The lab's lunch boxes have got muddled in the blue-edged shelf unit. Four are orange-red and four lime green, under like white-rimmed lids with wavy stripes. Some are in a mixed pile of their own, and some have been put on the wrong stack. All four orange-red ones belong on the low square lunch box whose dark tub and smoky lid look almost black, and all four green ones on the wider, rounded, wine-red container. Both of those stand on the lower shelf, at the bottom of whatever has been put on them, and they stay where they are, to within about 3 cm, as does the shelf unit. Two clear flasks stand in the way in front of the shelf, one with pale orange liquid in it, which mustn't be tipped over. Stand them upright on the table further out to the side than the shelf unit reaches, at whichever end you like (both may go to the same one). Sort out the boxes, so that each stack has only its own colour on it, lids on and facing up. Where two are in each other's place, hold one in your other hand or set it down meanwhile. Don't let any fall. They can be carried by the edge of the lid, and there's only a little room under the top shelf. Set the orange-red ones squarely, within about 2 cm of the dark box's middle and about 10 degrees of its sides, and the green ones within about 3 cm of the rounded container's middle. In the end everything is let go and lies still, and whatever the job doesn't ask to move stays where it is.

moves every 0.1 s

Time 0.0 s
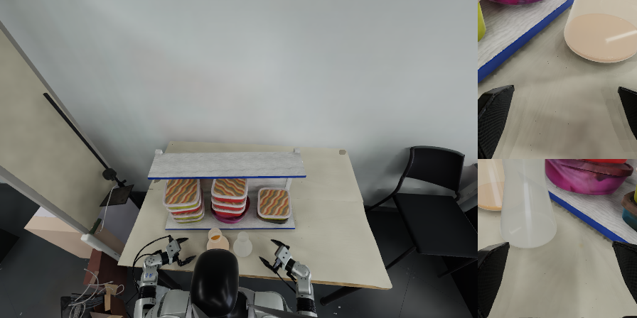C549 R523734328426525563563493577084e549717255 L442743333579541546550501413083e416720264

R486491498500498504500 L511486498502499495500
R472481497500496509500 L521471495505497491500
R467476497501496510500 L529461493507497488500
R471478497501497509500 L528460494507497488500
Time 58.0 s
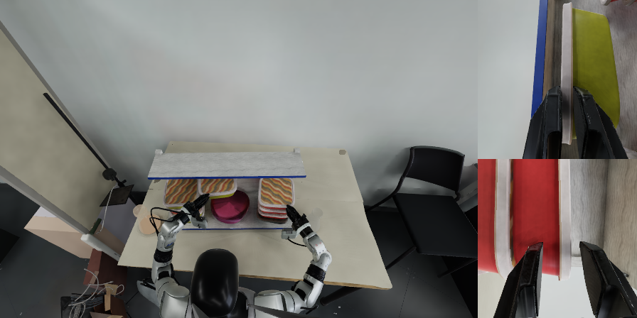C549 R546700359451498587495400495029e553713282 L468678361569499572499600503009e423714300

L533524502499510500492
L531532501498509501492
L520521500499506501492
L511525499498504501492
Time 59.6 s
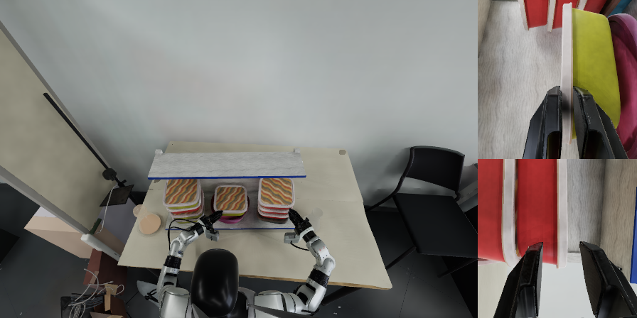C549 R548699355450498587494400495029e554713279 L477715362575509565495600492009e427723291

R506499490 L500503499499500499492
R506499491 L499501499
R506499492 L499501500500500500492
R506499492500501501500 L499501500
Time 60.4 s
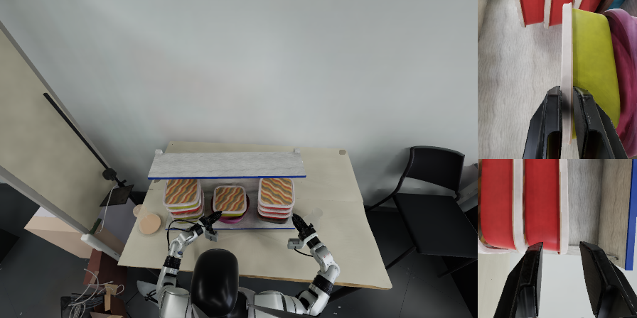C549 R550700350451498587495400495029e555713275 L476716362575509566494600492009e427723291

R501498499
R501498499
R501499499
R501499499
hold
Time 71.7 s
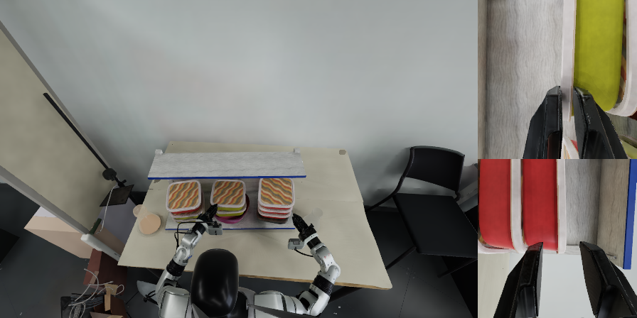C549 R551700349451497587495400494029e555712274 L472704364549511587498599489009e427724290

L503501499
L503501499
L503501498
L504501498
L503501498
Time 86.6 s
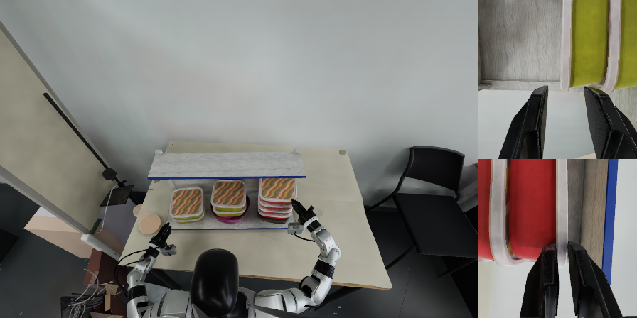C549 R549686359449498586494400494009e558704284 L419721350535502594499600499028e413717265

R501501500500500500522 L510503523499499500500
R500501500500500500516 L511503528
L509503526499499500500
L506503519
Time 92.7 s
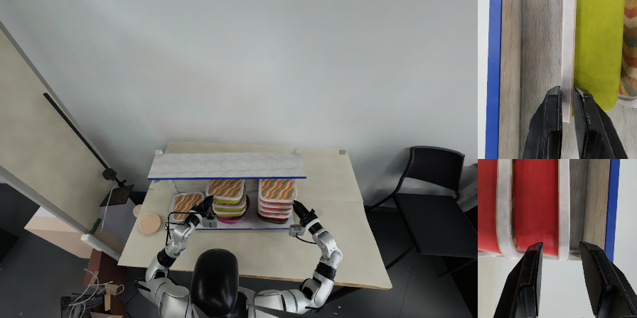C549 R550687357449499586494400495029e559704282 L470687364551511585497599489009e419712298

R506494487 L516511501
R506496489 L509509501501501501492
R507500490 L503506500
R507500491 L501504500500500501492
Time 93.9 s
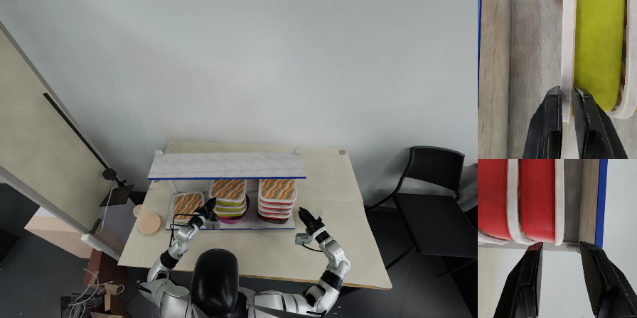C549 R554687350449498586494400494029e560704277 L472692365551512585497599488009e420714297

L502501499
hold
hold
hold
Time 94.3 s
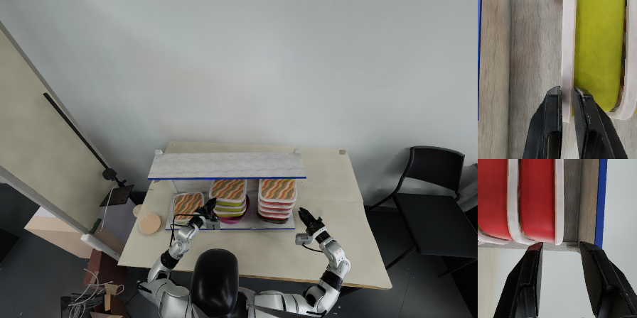C549 R554687349449498586494400494029e560703276 L472692365551512585497599488009e421714298

hold
L500500500500500500521
L500501500500500500521
L501500500500501500516
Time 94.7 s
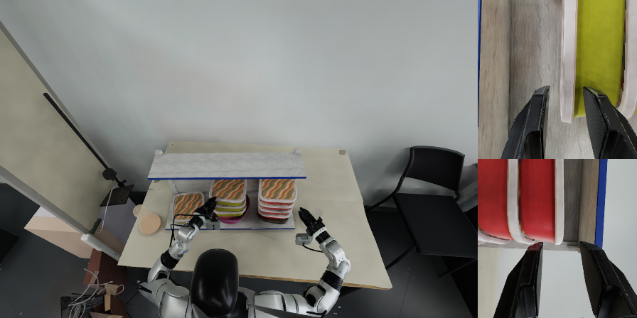C549 R555687349449498586494400495029e560703276 L472692365552512585496599488026e421714298

hold
hold
hold
hold
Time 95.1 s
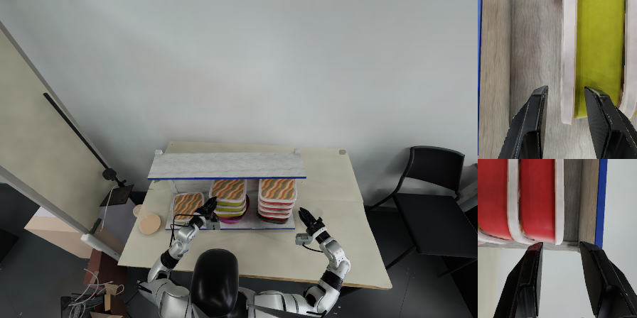C549 R555687349449498586494400495029e560703276 L472692365552512585496599489028e420714297

L492497488501500499500
L484493475
L487490475503501498500
L483499481502502499500
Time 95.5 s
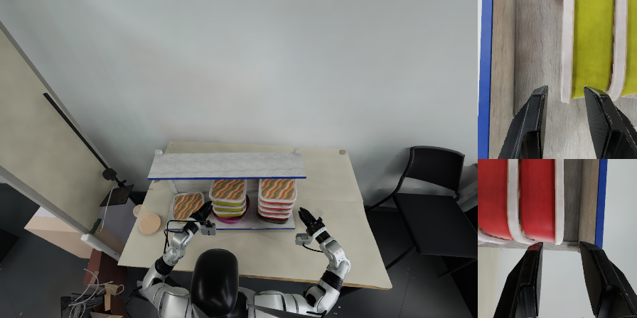C549 R555687349449498586494400495029e560703276 L468691359552511585497599489028e417714292

L476510486502502499500
L470518485501503500500
L480508489503503500500
L480510494503502500500
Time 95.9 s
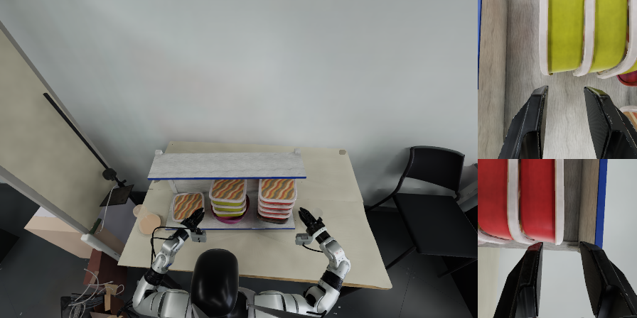C549 R555687349449498586494400495029e560703276 L459697354554510584497599490028e412714279

L477517496
L471527496500501500500
L480517497
L479517497501500500500
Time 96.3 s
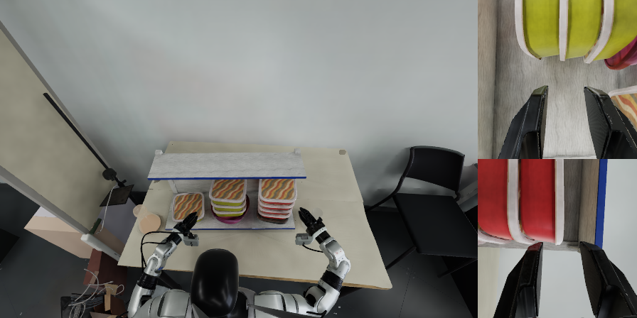C549 R555687349449498586494400495029e560703276 L451704354554509584497600491028e411714273

L475521496501498500500
L469528496501496502500
L479519497501497502500
L478520497500495501500
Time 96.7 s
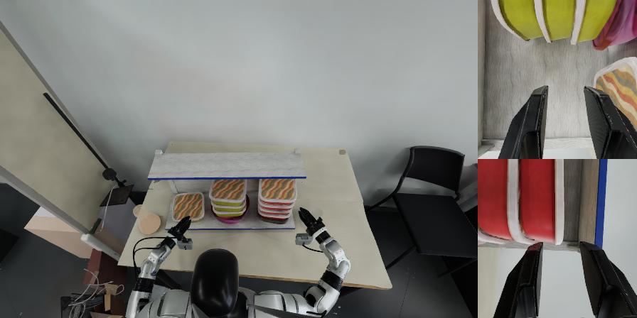C549 R555687349449498586494400495029e560703276 L442712353551509586496600492028e411714268

L475523496500493500500
L468529495500491501500
L478520497500494501500
L477521496500493501500
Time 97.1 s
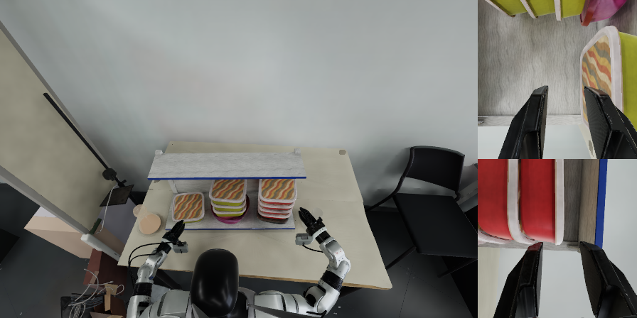C549 R555687349449498586494400495029e560703276 L434720352543509590497600492028e412715265

L476522496500491501500
L474525495500490501500
L478521496500491501500
L485514497499494501500
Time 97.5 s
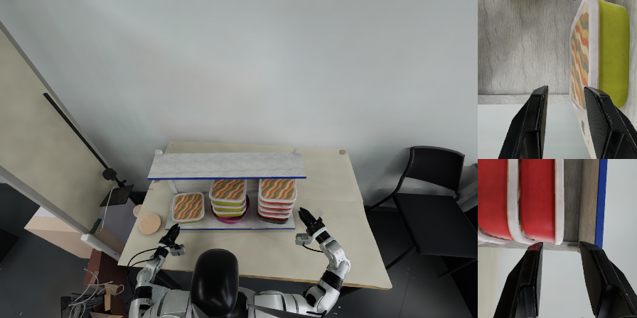C549 R555687349449498586494400495029e560703276 L427726351534508594497600493028e414717263

L488513497499495501500
L489512498500496501500
L489513498500496500500
L492511498499497500500
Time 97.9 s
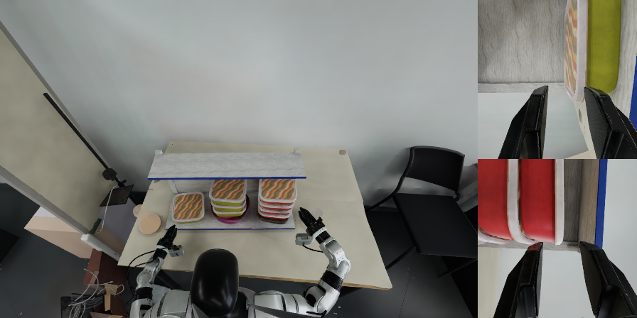C549 R555687349449498586494400495029e560703276 L423729351529507595497600493028e414717263

L494510497499497500500
L494509498
L494509498499498501500
L494510498499498501500
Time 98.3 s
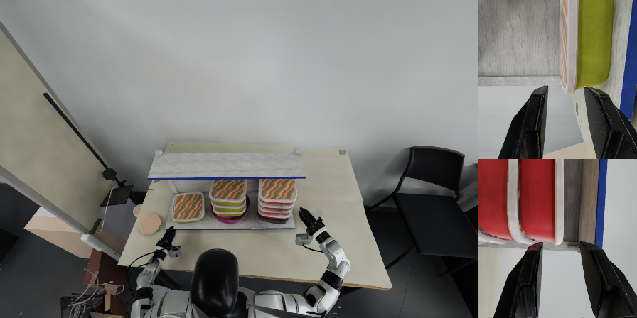C549 R555687349449498586494400495029e560703276 L421732351526507596497600493028e415718263

L496507498
L498505498
L500503498
L501502498
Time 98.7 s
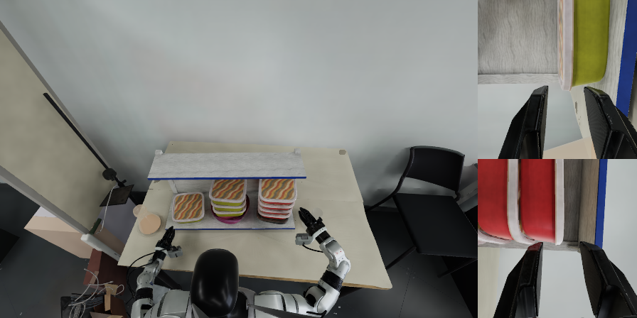C549 R555687349449498586494400495030e560703276 L420733351525507597497600494028e415718264

L501502498
L501502498
L501502498
L501501499
hold
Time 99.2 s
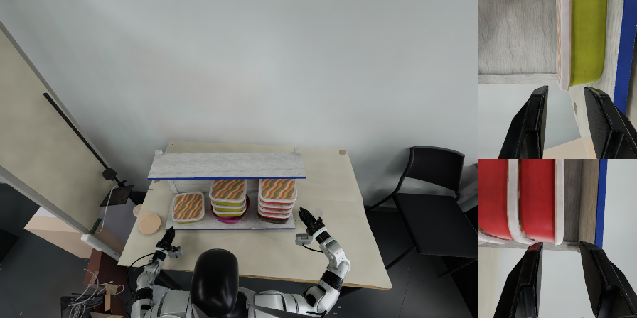C549 R555687349449498586494400495030e560703276 L420733351525508597497600493028e415718264

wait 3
L502501511499500500500
L505502523497500500500
L506502530
L506504528
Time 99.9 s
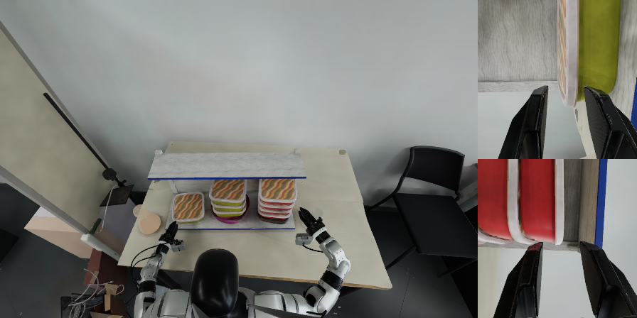C549 R555687349449498586494400495030e560703276 L422732358526509596496600492028e415719269

L504505519
L503507512
L501505506499499500472
L500502503500499500472
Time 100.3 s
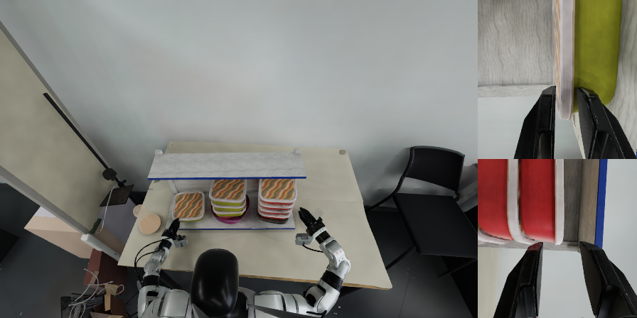C549 R555687349449498586494400495030e560703276 L423734362525510596497599490013e416720274

L500500502501500500484
L500500502500500500491
L500500501500500500491
L500500501500500500491
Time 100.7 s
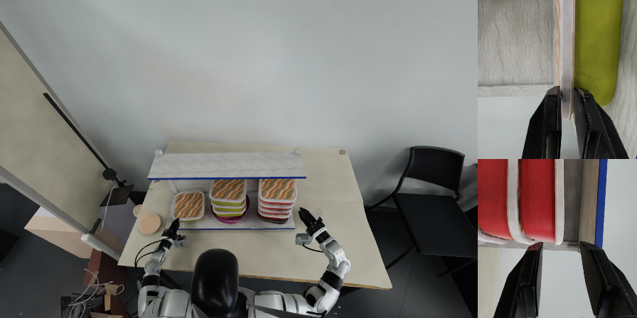C549 R555687349449498586494400495030e560703276 L423734362525510596497600491010e416720274

L500485502501500500491
L500471502502500499491
L500452500
L498436500503499497491
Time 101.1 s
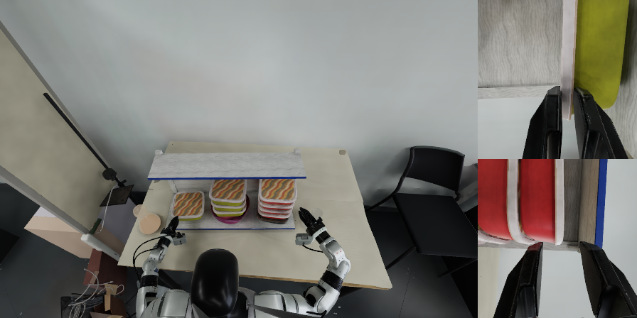C549 R555687349449498586494400495030e560703276 L423727363525513596496599488009e415719273

L498429498502499497492
L498425498503500497492
L498425498503500497492
L498426498504500497492
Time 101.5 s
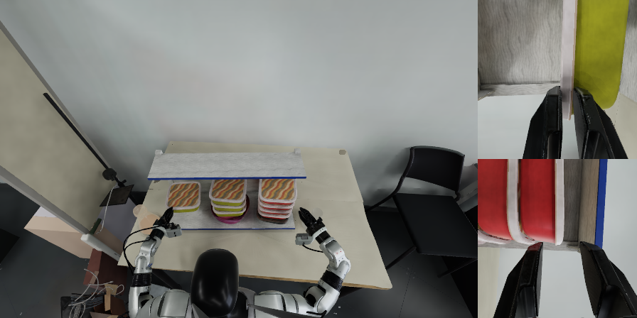C549 R555687349449498586494400495030e560703276 L423704363524513596497599487009e411713274

L498427497504500497492
L497428497503500497492
L498437497502500497492
L499447497
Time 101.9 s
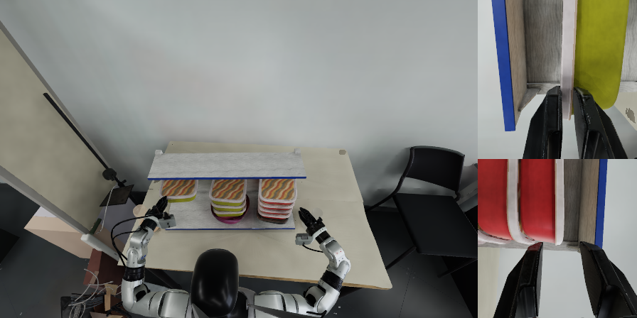C549 R555687349449498586494400495030e560703276 L423682362525512596498599488009e407706280

L499468498
L498482499e496489502
L497492499e498494499
L498492499
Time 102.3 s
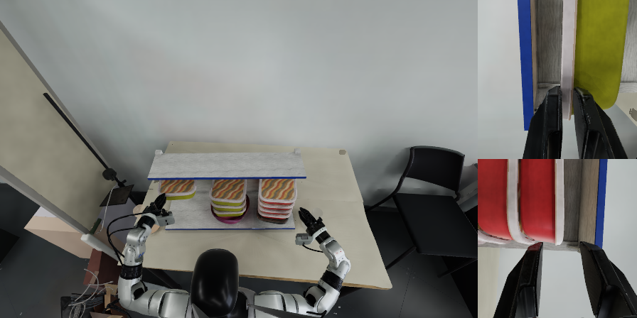C549 R555687349449498586494400495030e560703276 L423678362525513596499599487009e406702281

L498492500
L498492500
L499493500
L499495500
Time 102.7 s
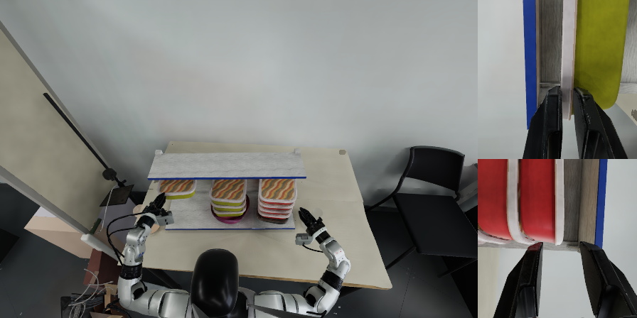C549 R555687349449498586494400495030e560703276 L423677362525511596500599488009e406702281

L499497499
L499498500
hold
hold
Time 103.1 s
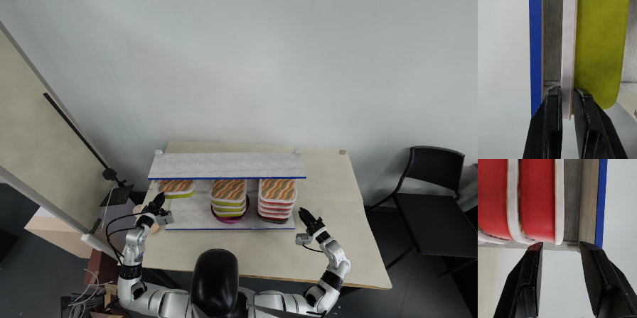C549 R555687349449498586494400495030e560703276 L422676362525510596500599490009e406702281

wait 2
L515503502499502501492
L530505503499505501492
L527504502499504501492
L529504503499504501492
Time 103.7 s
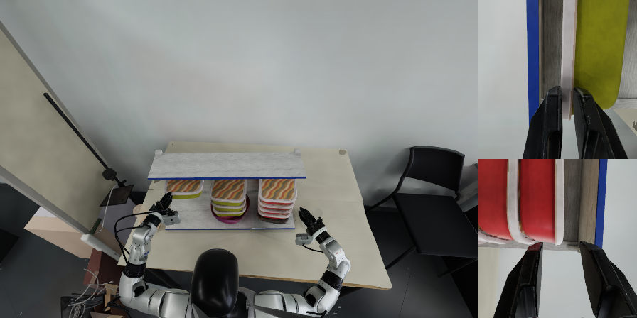C549 R555687349449498586494400495030e560703276 L430676362529511595499599489009e406702283

L532503504499504501492
L542503505500505501492
L529504503500503501492
L528505503500503501492
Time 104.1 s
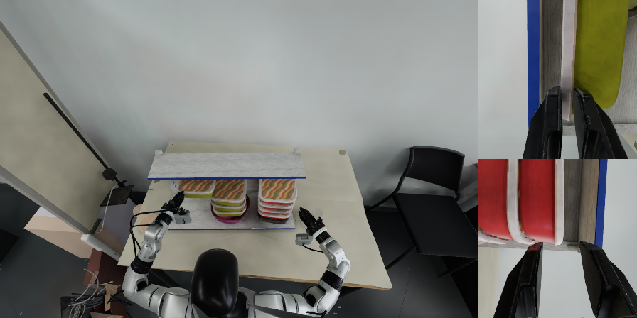C549 R555687349449498586494400495030e560703276 L441676363535511593499599489009e407701287

L532503504500504501492
L541501504501506501492
L528503503500504501492
L528504503499504501492
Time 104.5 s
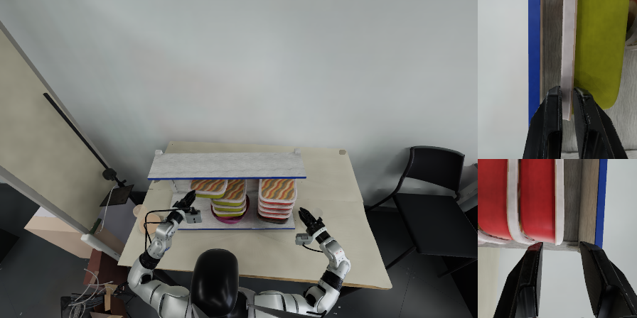C549 R555687349449498586494400495030e560703276 L453676364541510591498599490009e409701293

L532500503500504501492
L538498503502505501492
L529501503501504502492
L523504502501503501492
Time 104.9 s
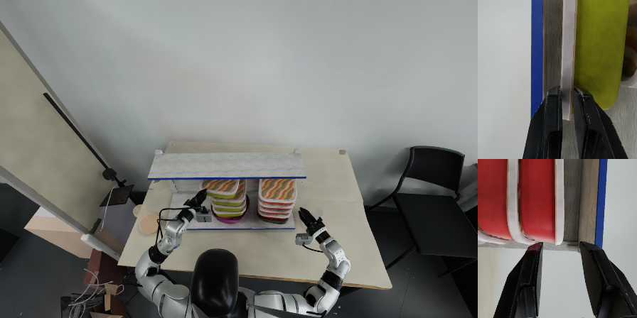C549 R555687349449498586494400495030e560703276 L465676365547510588497600491009e414700300

L520504502
L518503502501502500492
L515501501
L513500500502502500492
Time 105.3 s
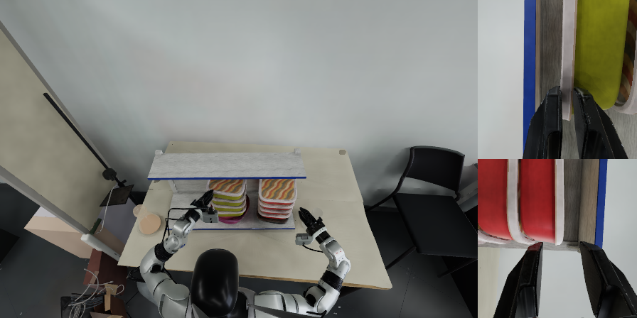C549 R555687349449498586494400495030e560703276 L471677365550511586497599490009e417701303

L508499501
L503500501
L499502501502499500492
L499504501501499500492
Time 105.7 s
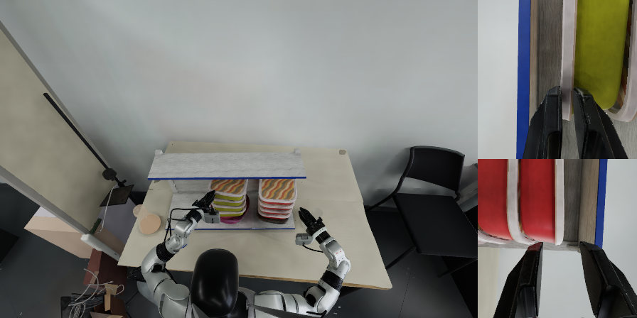C549 R555687349449498586494400495030e560703276 L472679365550510586497599490009e417702303

L499504501
L499502500501500500492
hold
hold
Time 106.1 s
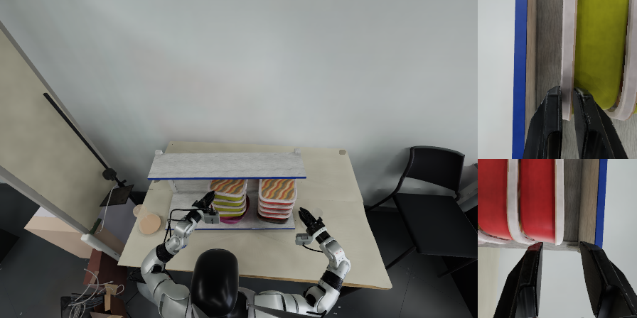C549 R555687349449498586494400495030e560703276 L471680366550510586497599490009e417703303

hold
hold
L500501500500499501521
L500501500500499501521
L501501500500500501516
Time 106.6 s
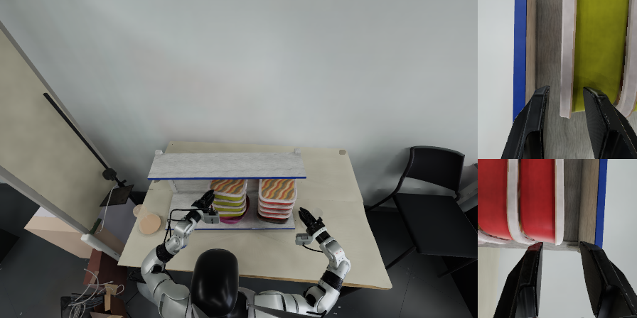C549 R555687349449498586494400495030e560703276 L471680366549510587497599490027e417703303

L502501499
L502501499
hold
hold
L496499492
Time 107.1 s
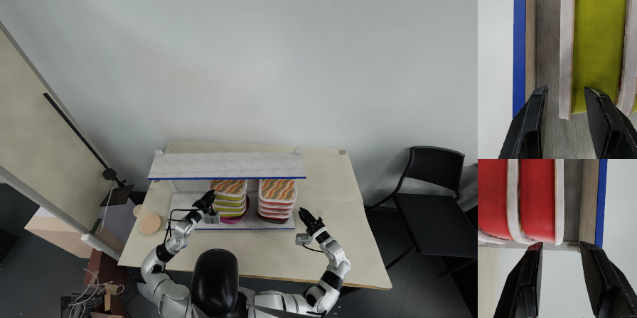C549 R555687349449498586494400495030e560703276 L471680365550510586496599490028e417703302

L492498486499500499500
L490496483
L494495489
L495496491
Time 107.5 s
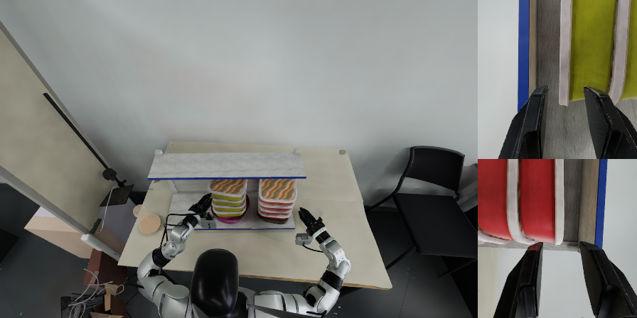C549 R555687349449498586494400495030e560703276 L469679361550510586497599490028e414703299

L495498492
L494499491
L495498491
L495499492
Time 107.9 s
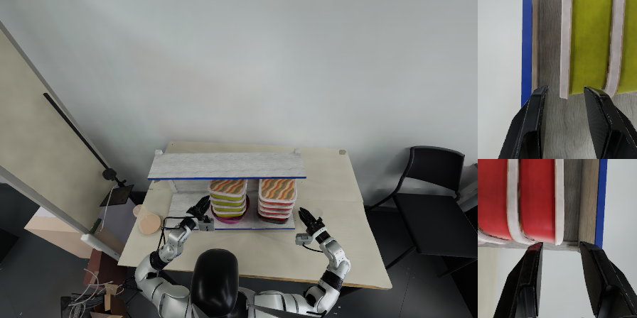C549 R555687349449498586494400495030e560703276 L467679358550510586497599490028e413703297

L495499492
L495499493
L497499496
L498500498
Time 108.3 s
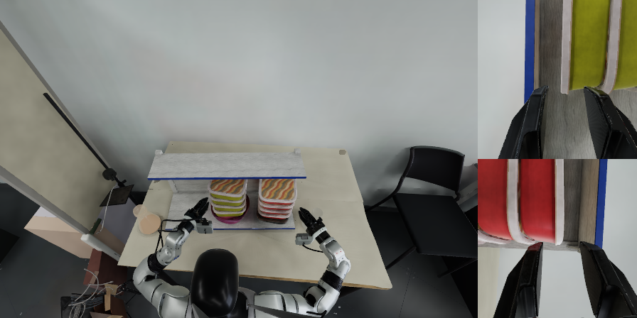C549 R555687349449498586494400495030e560703276 L466679356550510586497600490028e412704295

hold
hold
hold
hold
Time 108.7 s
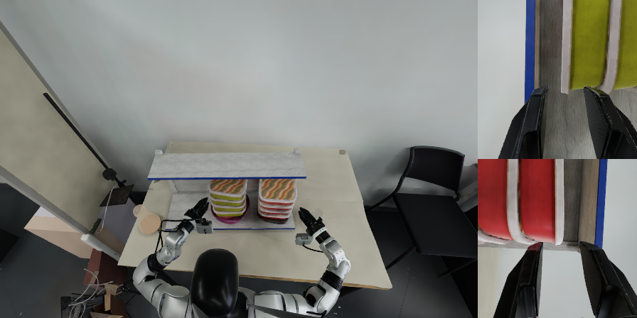C549 R555687349449498586494400495030e560703276 L466679356550510586497600490028e412704295

hold
hold
hold
hold
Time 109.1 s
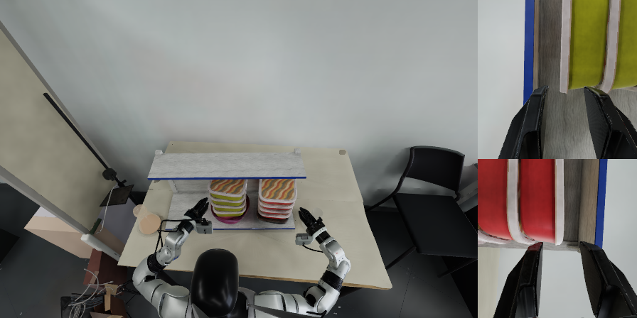C549 R555687349449498586494400495030e560703276 L466679356550510586497599490028e412704295

hold
hold
hold
hold
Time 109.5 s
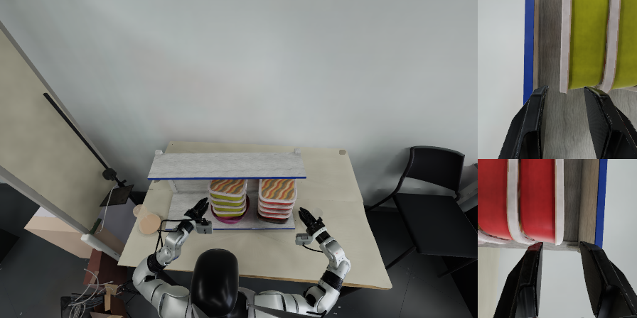C549 R555687349449498586494400495030e560703276 L466679356550510586497599490028e412704295

hold
hold
hold
hold
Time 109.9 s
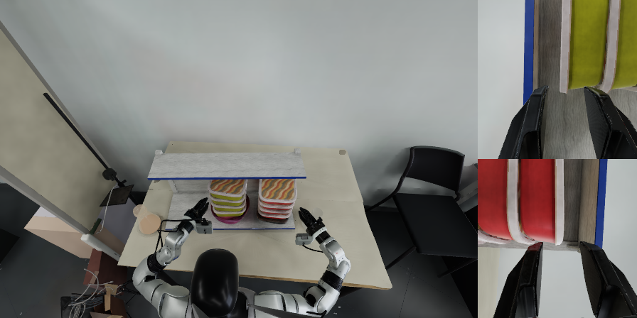C549 R555687349449498586494400495030e560703276 L466679356550510586497599490028e412704295

hold
hold
hold
hold
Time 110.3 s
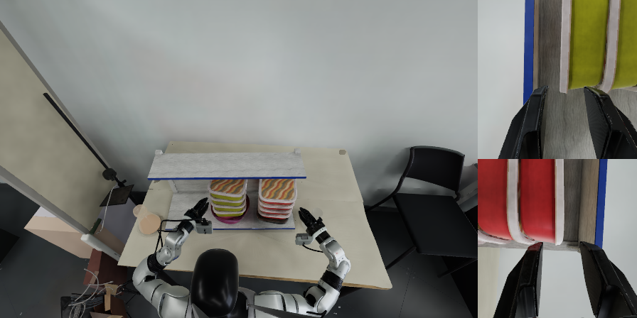C549 R555687349449498586494400495030e560703276 L466679356550510586497599490028e412704295

done
